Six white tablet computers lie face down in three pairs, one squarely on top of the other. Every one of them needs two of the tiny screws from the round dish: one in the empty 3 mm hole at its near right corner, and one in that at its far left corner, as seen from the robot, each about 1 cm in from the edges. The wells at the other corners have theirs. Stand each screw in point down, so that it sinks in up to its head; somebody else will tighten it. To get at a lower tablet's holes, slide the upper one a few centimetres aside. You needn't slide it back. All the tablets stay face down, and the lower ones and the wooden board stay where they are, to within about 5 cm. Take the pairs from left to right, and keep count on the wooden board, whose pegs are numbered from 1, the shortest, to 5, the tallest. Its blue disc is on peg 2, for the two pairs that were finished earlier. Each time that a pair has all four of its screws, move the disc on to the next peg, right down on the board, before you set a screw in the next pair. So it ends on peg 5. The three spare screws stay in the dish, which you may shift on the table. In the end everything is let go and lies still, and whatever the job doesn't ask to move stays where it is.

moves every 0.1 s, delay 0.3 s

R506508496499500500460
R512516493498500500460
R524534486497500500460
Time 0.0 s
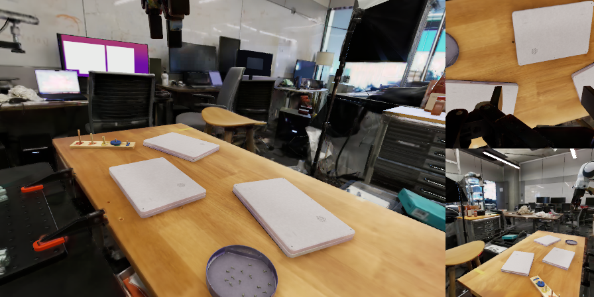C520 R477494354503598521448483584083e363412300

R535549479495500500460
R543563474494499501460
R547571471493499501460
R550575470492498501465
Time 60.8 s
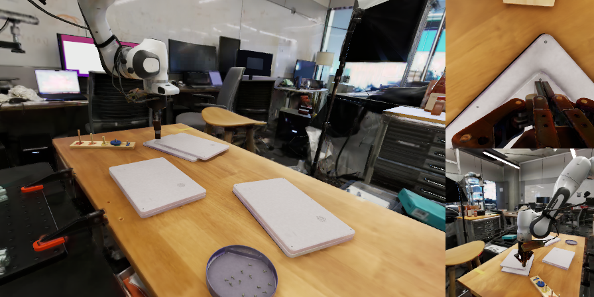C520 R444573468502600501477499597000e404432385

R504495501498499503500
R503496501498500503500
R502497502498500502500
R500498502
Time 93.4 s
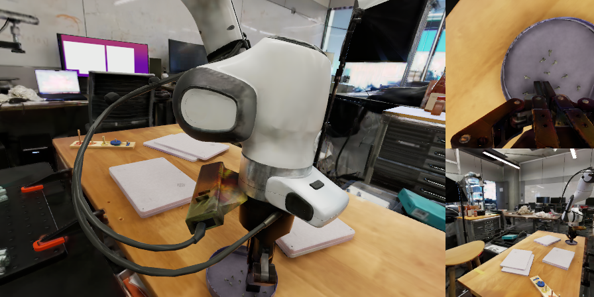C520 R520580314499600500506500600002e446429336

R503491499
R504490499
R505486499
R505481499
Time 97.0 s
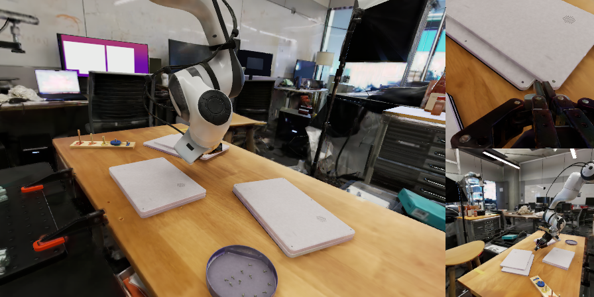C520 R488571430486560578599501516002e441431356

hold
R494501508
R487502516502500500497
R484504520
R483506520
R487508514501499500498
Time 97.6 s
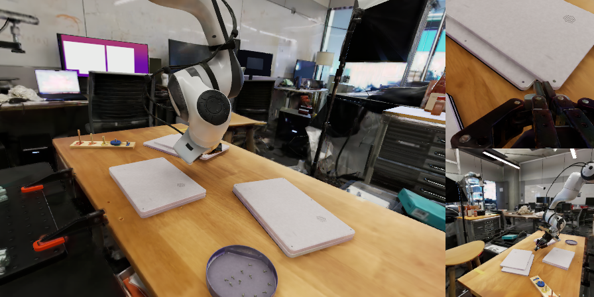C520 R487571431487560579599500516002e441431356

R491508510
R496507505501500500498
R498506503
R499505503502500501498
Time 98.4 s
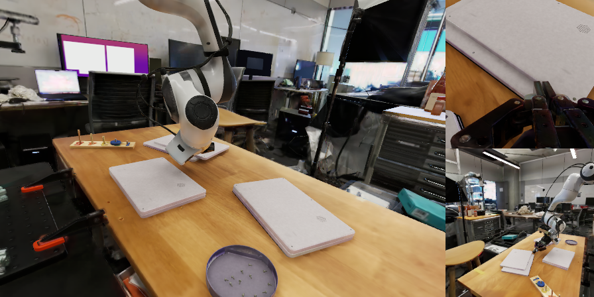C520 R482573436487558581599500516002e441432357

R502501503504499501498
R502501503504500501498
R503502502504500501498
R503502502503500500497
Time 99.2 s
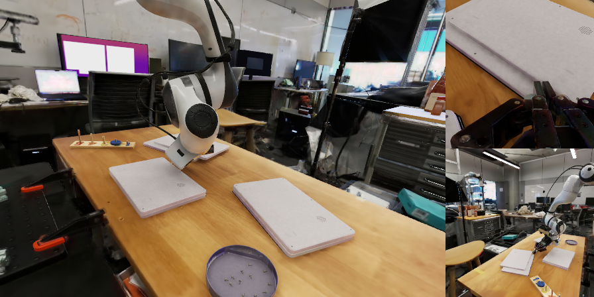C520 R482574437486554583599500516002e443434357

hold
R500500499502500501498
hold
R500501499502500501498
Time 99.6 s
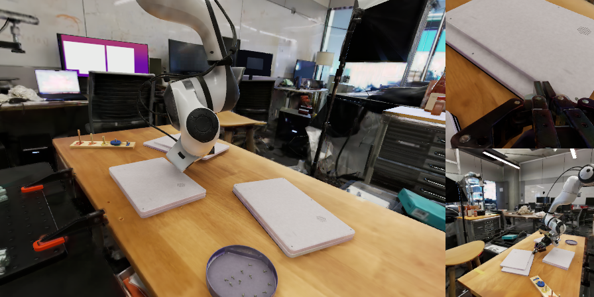C520 R482574437486552584599500516002e444435357

hold
R499501500502499500497
hold
R499501500502500500498
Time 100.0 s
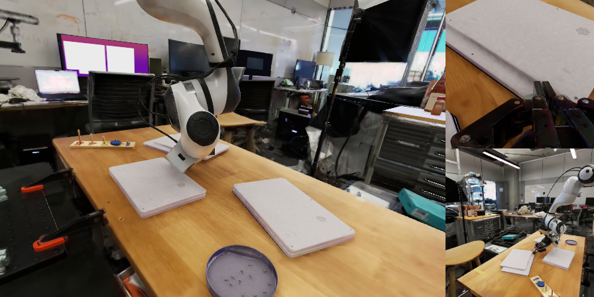C520 R482574437486550585599501516002e445436357

hold
R499501500502500501498
R500501500
R500501500502500500498
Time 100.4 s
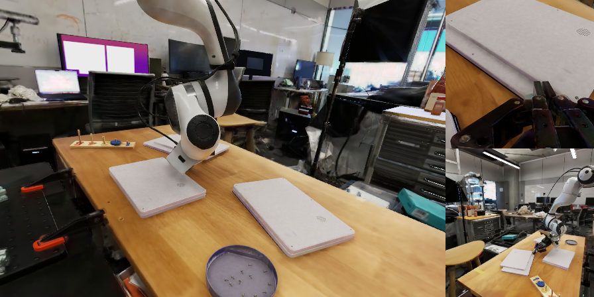C520 R482575437486549586599500516002e445436357

R500501500502500500498
R500501500503500500498
hold
R500502500
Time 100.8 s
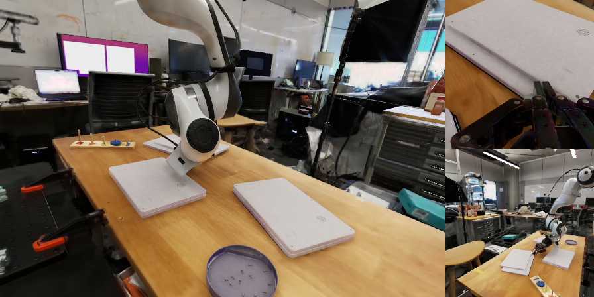C520 R482575437485547587599500517002e446437356

R500502500502500500497
hold
R500502500502500501497
R500502500
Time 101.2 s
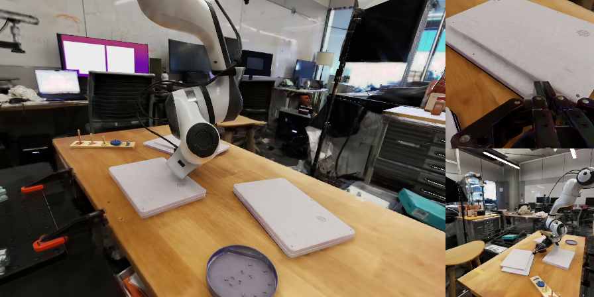C520 R482575436485546588599500517002e447438356

R500502500
hold
hold
hold
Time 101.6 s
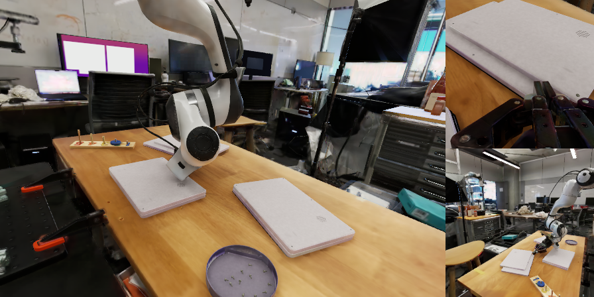C520 R482575437485544589599500517002e448439356

hold
R499500500500500500514
R499500500500500500509
R499500500500500500507
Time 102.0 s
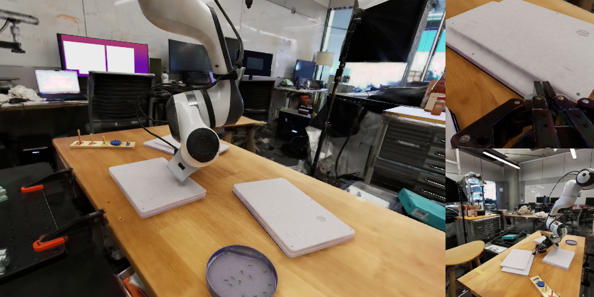C520 R482576437485544589599501516002e448439356

hold
hold
hold
hold
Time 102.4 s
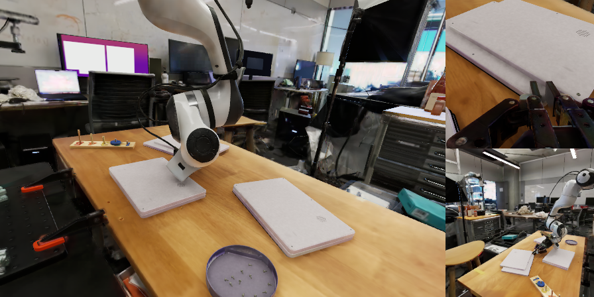C520 R482576437485544589599501517010e448439356

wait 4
R500495500
R500490500
R500486500
R500483499
R500483497500500500511
R499484495499500500511
R498486491499500501525
R497488489499500501516
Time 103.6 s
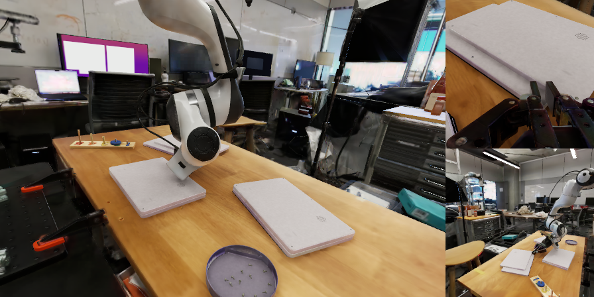C520 R483574437485543589599500517011e448439356

R496490490499500501515
R495491492499499501506
R495491494
R495491495
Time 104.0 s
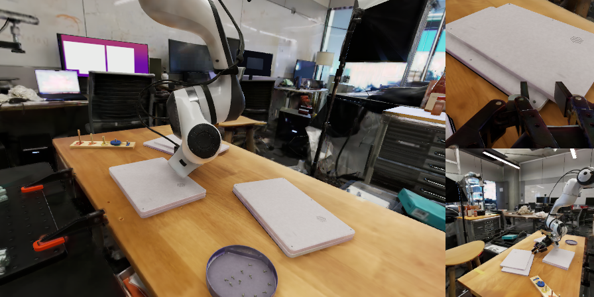C520 R484573436486543589599499516037e447437355

R495491496
R494492496
R495492496
R496494496
R498496497
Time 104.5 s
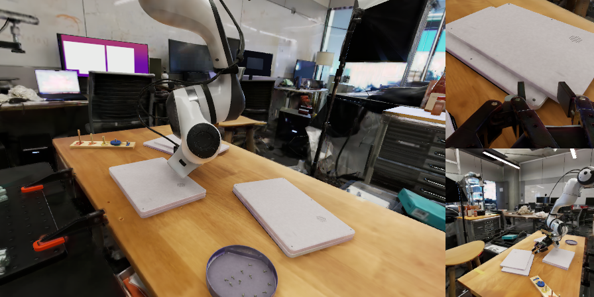C520 R483572435486543589599499516037e447436354

hold
hold
R500502501
R500503502
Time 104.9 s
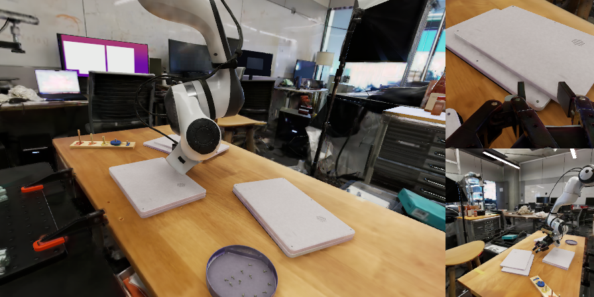C520 R482570434485544589599499517037e446435354

R500502502
R500503502
R500503502
R500503502
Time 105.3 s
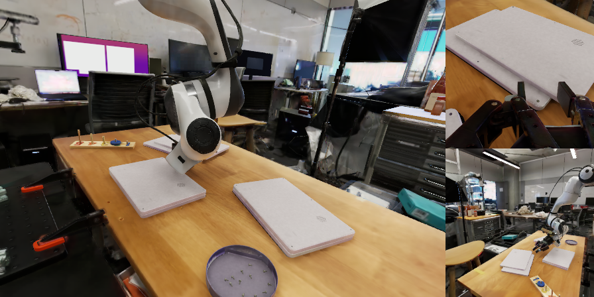C520 R482570434485543589599500517037e445434354

R501503502
R501503501
R502503501
R502502501
R502502501
R502501501
R503501501
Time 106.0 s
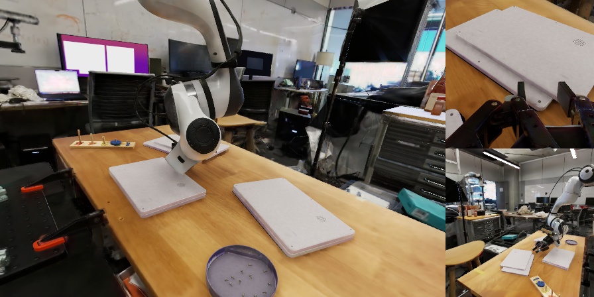C520 R482570434485544589599500517037e445435354

R502500501
hold
hold
hold
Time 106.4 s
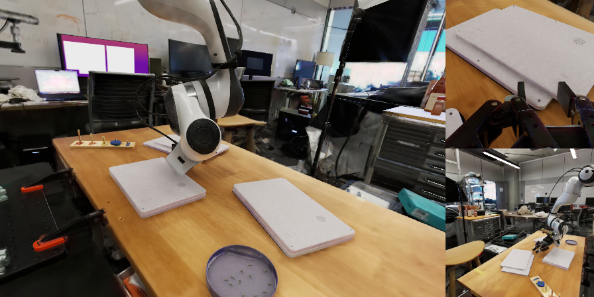C520 R482570434485544589599500517037e446435354

hold
R500495500
R500490500
R500483500
R500477499
R505467478494499499470
R509460457488497498470
R515464432482496497473
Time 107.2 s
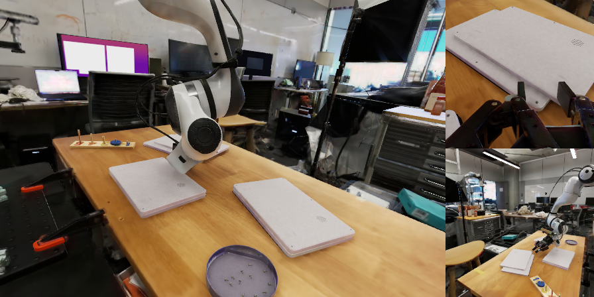C520 R483569435485543589599500517037e444433353

R518470416478496495483
R518480409476496494492
R516489407475496494500
R515496408475496494500
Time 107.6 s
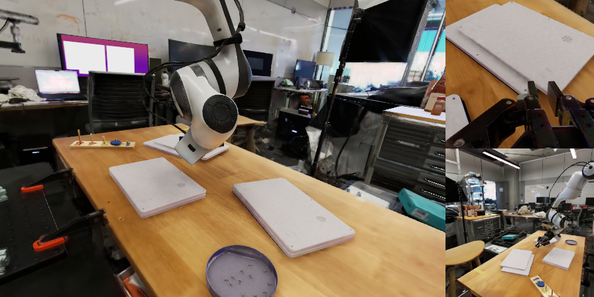C520 R490562421482555581598500522007e440427349

R515500409476496494500
R516503411476495493500
R517505411476495493500
R518507413477495492500
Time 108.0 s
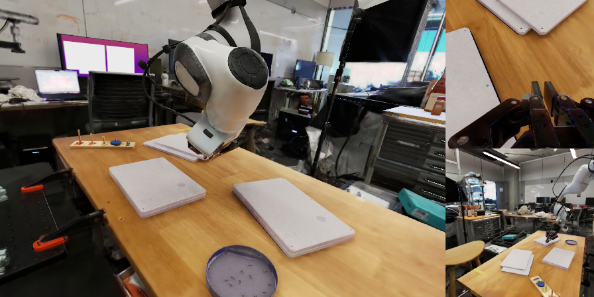C520 R498560393482575563596501527007e434420344

R519508414477495492500
R519510415478494491500
R520512416478494491500
R520516417478494491500
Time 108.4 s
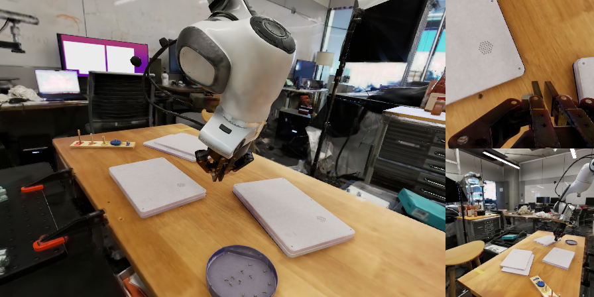C520 R505563366485589542595501532007e434419341

R520519417477494491500
R518521426479494492500
R517521434481494493500
R514521449485495494500
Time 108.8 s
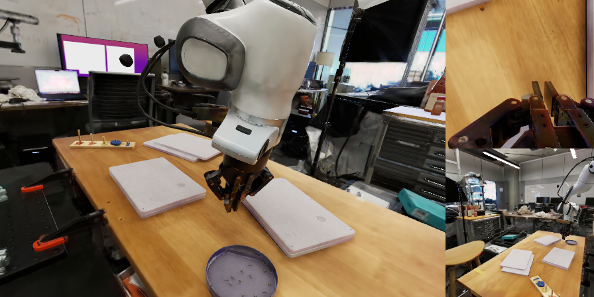C520 R513567340492598520593500536007e435420339

R512520461489495495500
R508514477493496497500
R505509488496496498500
R504504494498496499500
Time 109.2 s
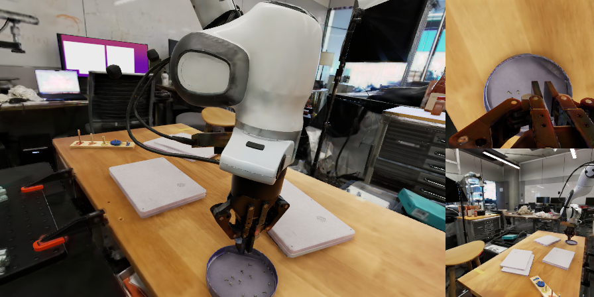C520 R517572322498600503592501539007e439423341

R503501496499496499500
R502500497499496499500
R500500497499496499500
R500500497500497499500
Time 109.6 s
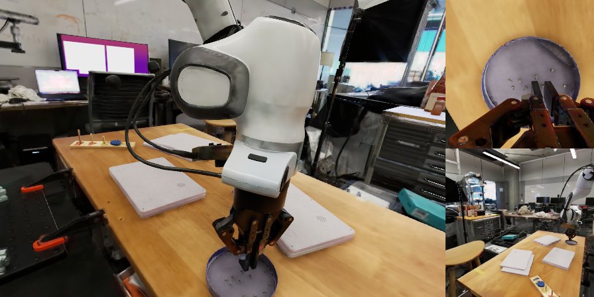C520 R518574320499600500592501539007e441425341

R499501498
R498501498
R498501499
R498501499
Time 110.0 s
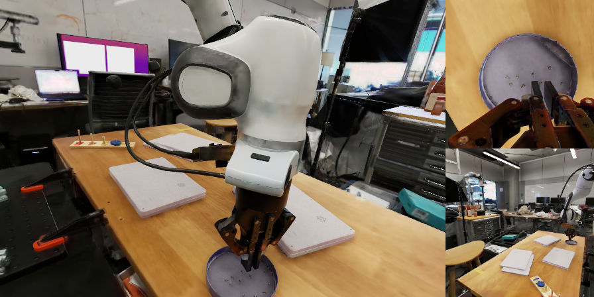C520 R519574319500600500591500542007e442426341

R498500500
R498500500
R498500502
R499499503
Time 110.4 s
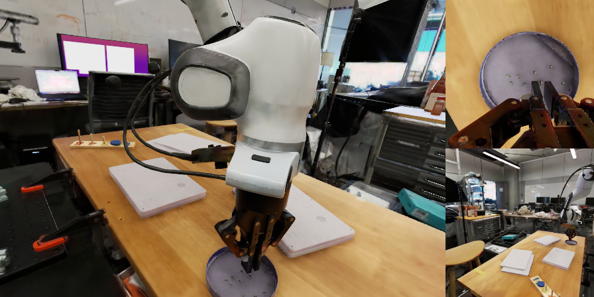C520 R519574318500600499591501543007e442426341

R500499503
R500499503
R500498502
R500498501
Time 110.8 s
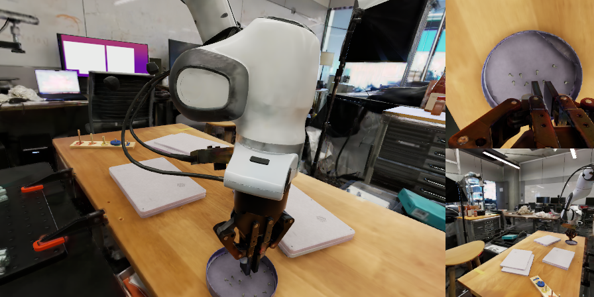C520 R519575318500600500591501542007e442426341

R500498501
R500498501
R500498501
R499498501
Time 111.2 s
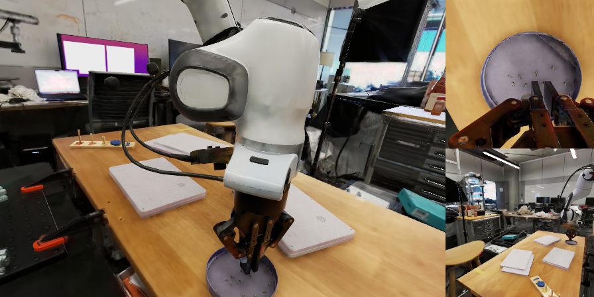C520 R519575318500600500591500542007e442426341

hold
hold
hold
hold
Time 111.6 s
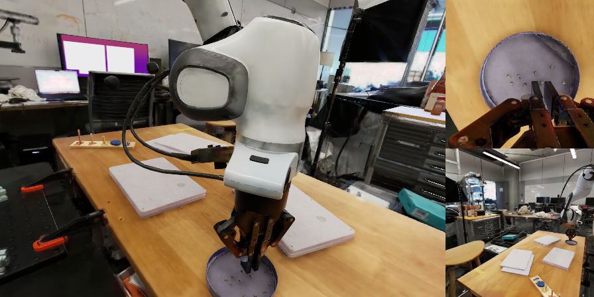C520 R519574319500600500591500542007e442425341

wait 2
R497501505500501501500
R495501509500502501500
R492501512
R491502514
R493503512
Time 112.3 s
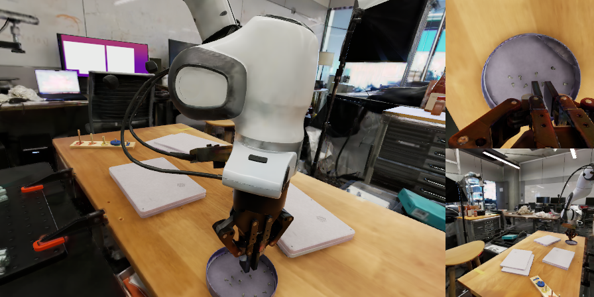C520 R518574319500600501591500542007e441425341

R496504508
R499506504498503499500
R500507502498503499500
R501508501498503499500
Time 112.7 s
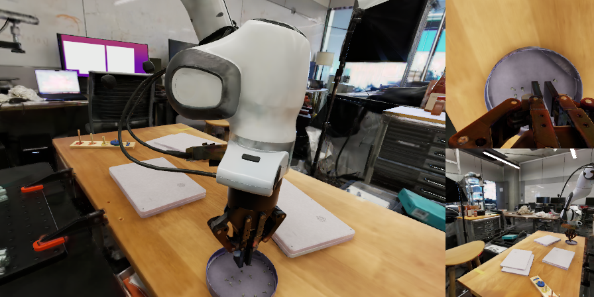C520 R516575322499600502590500543007e441425341

R501509501
R502509500
R502510499
R503510498
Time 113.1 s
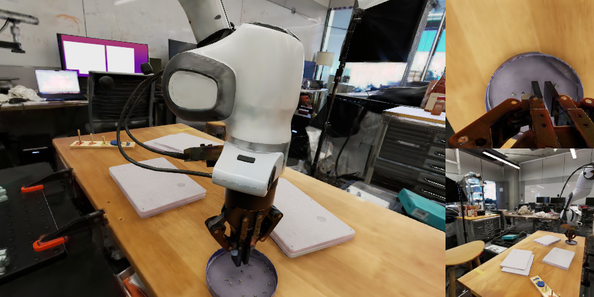C520 R515576323500600502591500542007e441425342

R503511497
R503510497
R504510497
R504509497
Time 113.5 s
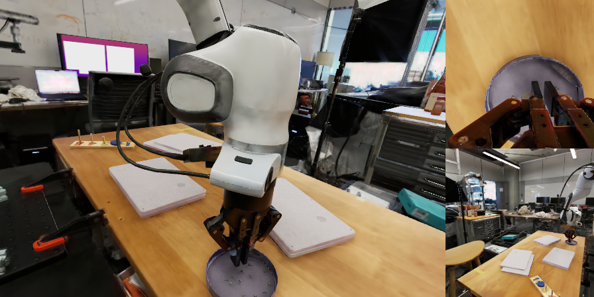C520 R515577324500600502591500542007e441425342

R504509497
R504509497
R504509497
R505508497
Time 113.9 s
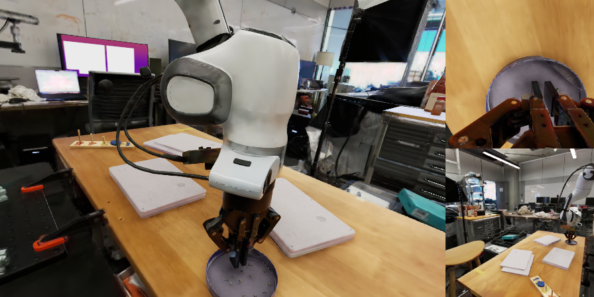C520 R515577324500600501591500541007e441426342

R505508497
R505508497
R505507498
R505505499
R505503500
R504502499
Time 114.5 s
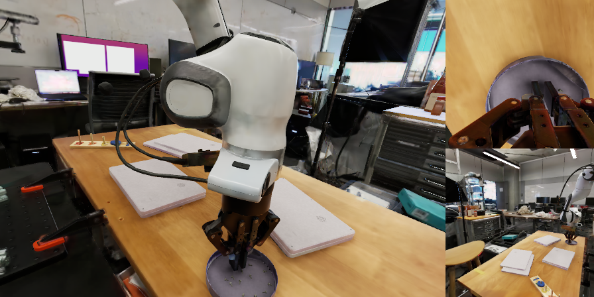C520 R515579323500600500591500541007e442426343

R502501499
hold
hold
hold
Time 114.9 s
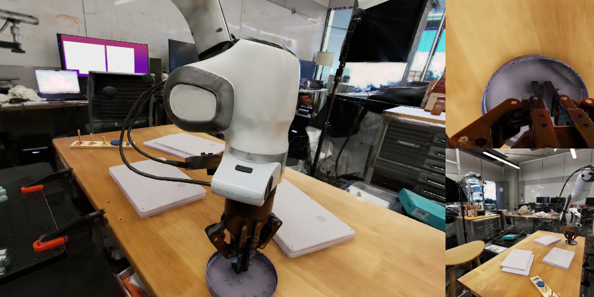C520 R516580323500600500591500541007e443427343

hold
R499500500500499501492
R499500500500499501492
R499500500500499501494
hold
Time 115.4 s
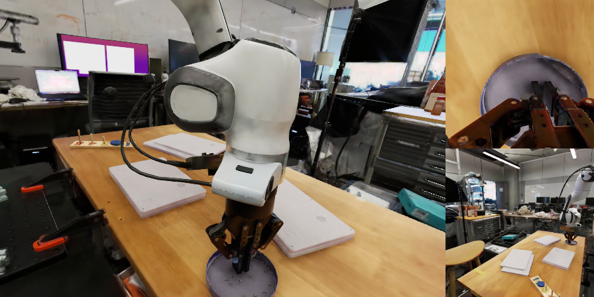C520 R516580323500600500592500540005e443428343

hold
hold
hold
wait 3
R498498500
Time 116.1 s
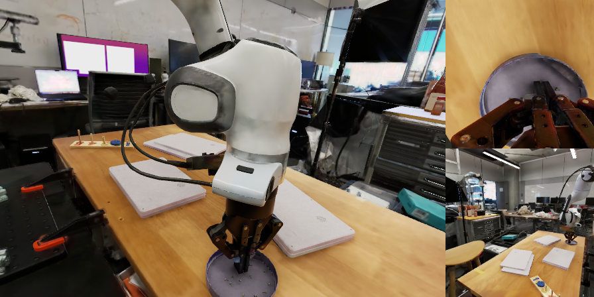C520 R516580323500600500592500540002e443428343

R498496500
R498493500
R499491500
R499491500
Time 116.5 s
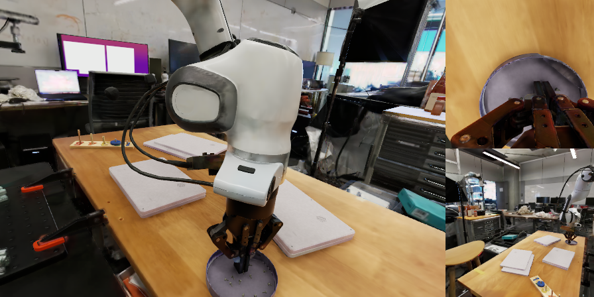C520 R516580323499600500591501541002e443428343

R499490501
R499486502
R499481503
R496474512502495499498
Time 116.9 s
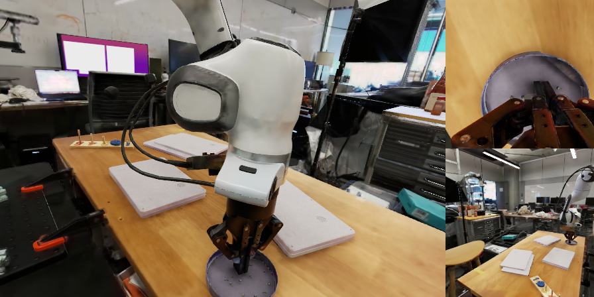C520 R516579322498600500591502542002e443427343

R492469520503490500497
R485468535505480501498
R478470544506471502498
R471474552507464503498
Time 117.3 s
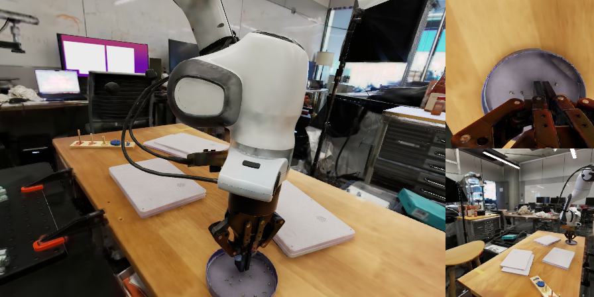C520 R517577323498600499590502544002e442426343

R468478556508460504498
R467481558508458505498
R468482557507457506498
R469484556506457506498
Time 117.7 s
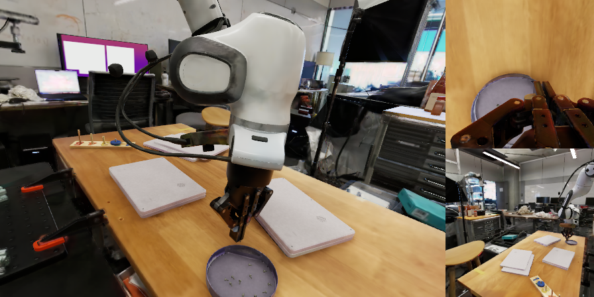C520 R512571337493600503570503571002e436422343

R470485556505456506498
R472486556504457507497
R475487556503457507498
R477488556503457507498
